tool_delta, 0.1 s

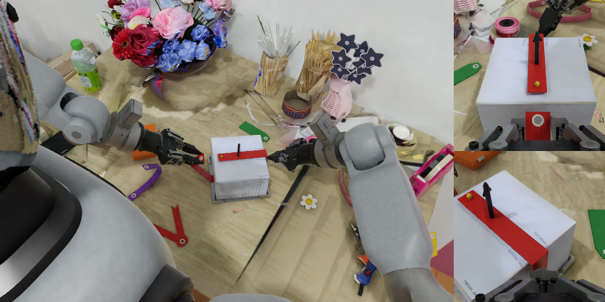R 113 759 534, -55 71 43, 62 0 79, 0. L -68 735 516, 77 62 11, 15 0 -99, 26. Camera 848, 0 81 59, 100 0 0

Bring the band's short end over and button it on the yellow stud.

R500500500500500500500 L506501503499499501496
